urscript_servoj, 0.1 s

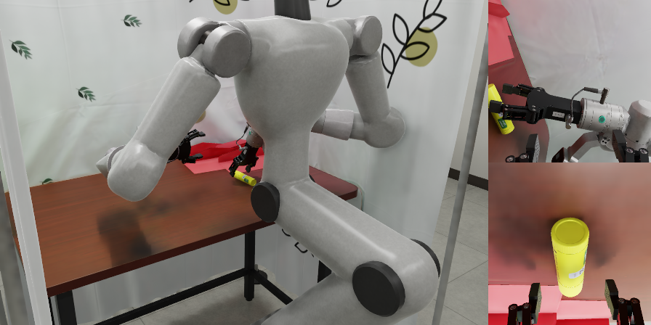R joints -4 27 -38 -119 -104 -42 72, 341 -127 38, 50 -1 -87, 1 100 0, 60. L joints -14 34 33 -76 -69 56 -59, 344 38 157, -1 -100 0, -23 0 97, 70. Camera -754 763 577, 72 -60 -34, -63 -77 1
servoj([-0.0663, 0.4680, -0.6563, -2.0709, -1.8197, -0.7327, 1.2608]) # right
rq_move(37) # right
servoj([-0.2389, 0.5898, 0.5733, -1.3330, -1.2081, 0.9729, -1.0339]) # left
rq_move(3) # left

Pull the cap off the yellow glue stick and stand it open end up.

servoj([-0.0590, 0.4521, -0.6497, -2.0213, -1.8642, -0.7356, 1.2068]) # right
rq_move(1) # left
